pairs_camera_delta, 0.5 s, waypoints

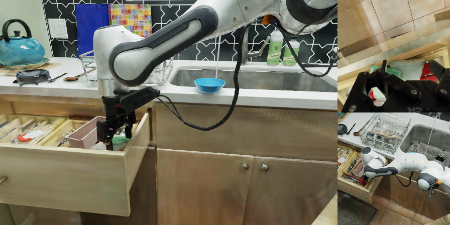R -152 101 738, 2 92 38, -48 35 -81, 89. Camera 271, 0 -92 -39

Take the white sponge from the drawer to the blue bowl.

position x=+1 y=+18 z=+9 rotation rx=+0.2 ry=-0.5 rz=+1.2 grip=-1
